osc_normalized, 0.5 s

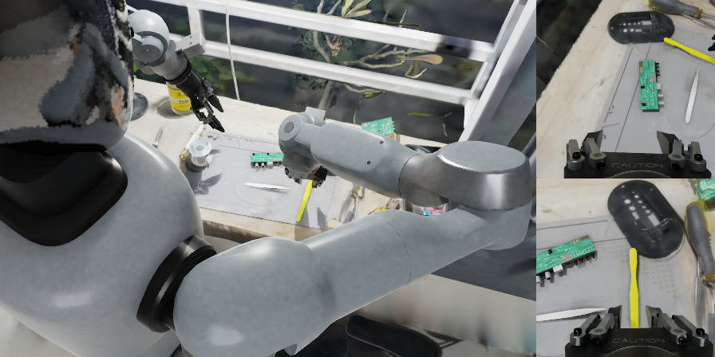R 490 -29 61, 33 10 -94, 27 -96 0, 31. L 493 230 123, 30 -36 -88, -76 -65 0, 68. Camera -116 -326 984, 49 33 -80, 57 -82 1

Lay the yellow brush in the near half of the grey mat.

[0.079, 0.020, -0.226, 0.011, 0.008, 0.016, 0.37, 0.000, 0.000, 0.000, 0.000, 0.000, 0.000, -0.34]
